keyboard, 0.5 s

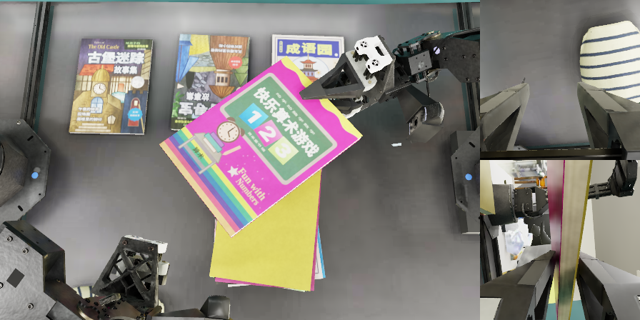R 93 583 243, -91 -8 -40, 5 -99 10, 13. L -126 580 -27, 7 99 12, -21 14 -97, 37. Camera 809, -2 97 25, 100 2 0

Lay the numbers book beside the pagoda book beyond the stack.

R> d20 r2 w3 k8 e19 j1 x13 L> x1
